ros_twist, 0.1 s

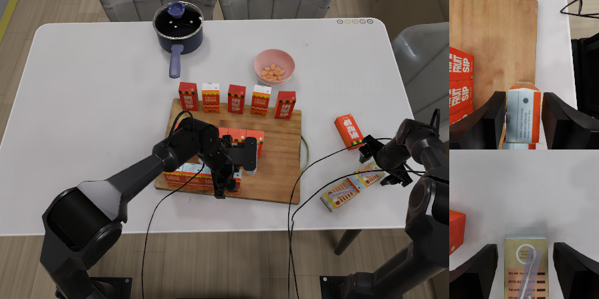R 319 -412 33, 3 -2 -100, -84 -53 -1, 62. L 274 -21 104, -5 -33 -94, -99 13 1, 40. Camera -9 -1 863, 43 0 -90, -1 -100 0

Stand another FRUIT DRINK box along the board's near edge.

right_twist: {linear: {x: 0.003, y: -0.001, z: 0.001}, angular: {x: -0.02, y: 0.01, z: 0.00}}
right_gripper: {position: 0.050}
left_twist: {linear: {x: 0.009, y: 0.014, z: 0.113}, angular: {x: -0.20, y: -0.24, z: 0.07}}
left_gripper: {position: 0.054}
